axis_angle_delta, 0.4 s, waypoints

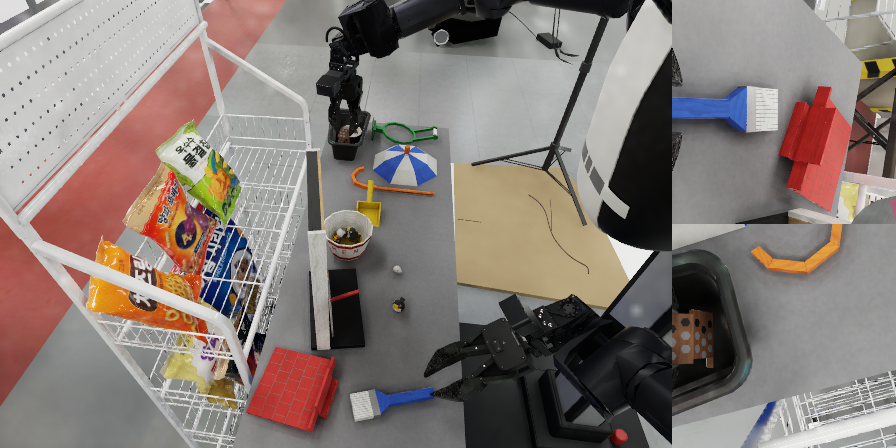R 545 -448 83, 0 0 -100, 96 -28 0, 33. L 311 254 46, 78 25 -58, 30 -95 0, 35. Camera 433 588 763, 9 -69 -71, -99 -13 -1

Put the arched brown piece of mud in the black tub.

right position: 0.1 0.1 -1.3; rotation: 0.62 -0.65 -0.45 0.4; gripper: 0.0
left position: 0.0 0.0 0.0; rotation: 0.23 0.44 -0.87 0.1; gripper: 3.4
